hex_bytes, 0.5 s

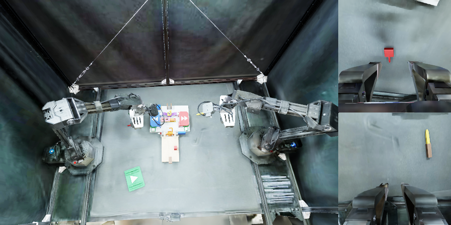R 250 881 384, -2 100 1, 0 -1 100, 21. L -217 979 413, -25 97 -5, 24 1 -97, 43. Camera 1036, -2 90 43, 100 2 0

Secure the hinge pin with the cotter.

8007F7803800800800ADF8057DA8927F5817813534
